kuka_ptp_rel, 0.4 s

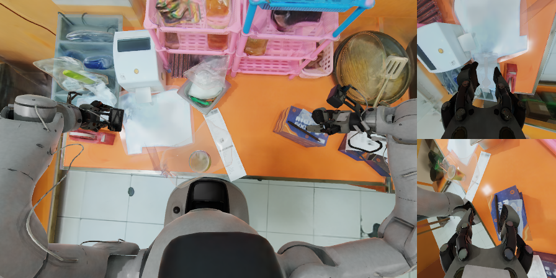R joints 23 -15 -7 -82 42 -36 86, 420 -330 256, 8 70 -71, 73 -53 -44, 59. L joints 106 76 -67 -101 40 -25 43, 419 364 228, 24 -25 -94, -95 16 -28, 31. Camera 285 13 931, 10 0 -100, 4 -100 0

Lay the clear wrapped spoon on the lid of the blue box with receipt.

R: PTP_REL {A1 -1.63, A2 -3.07, A3 -0.85, A4 0.48, A5 9.01, A6 9.45, A7 -0.33}
R: GRIP(59.6)
L: PTP_REL {A1 -6.43, A2 -3.30, A3 -3.68, A4 -8.13, A5 0.36, A6 6.39, A7 -2.66}
L: GRIP(25.0)
